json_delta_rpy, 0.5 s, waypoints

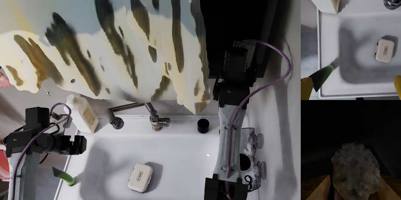R 525 -326 390, 86 -29 -42, -32 -95 0, 53. L 273 268 278, 43 0 -90, 0 -100 0, 94. Camera -100 -189 1035, 59 19 -79, 11 -98 -16

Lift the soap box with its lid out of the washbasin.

{"right": {"position": {"x": -65.3, "y": 26.5, "z": 9.8}, "rotation": {"roll": 1.7, "pitch": -1.7, "yaw": -0.9}, "grip": 0.65}, "left": {"position": {"x": -8.1, "y": -54.5, "z": -66.5}, "rotation": {"roll": -0.1, "pitch": -0.5, "yaw": -2.4}}}
